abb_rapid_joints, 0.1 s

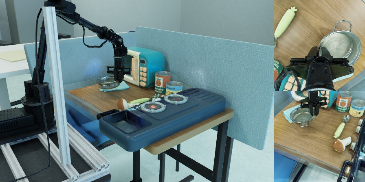R joints 8 16 11 4 60 -35, 344 58 73, 1 1 -100, -66 75 0, 8. Camera -218 -833 415, 55 76 -35, 81 -59 0
MoveAbsJ [8.3,15.7,11.1,4.1,59.6,-35.3], vmax, fine, tool0;
g_MoveTo 8.1;

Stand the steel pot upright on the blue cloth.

MoveAbsJ [12.0,21.2,2.9,4.2,62.5,-29.5], vmax, fine, tool0;
g_MoveTo 0.0;
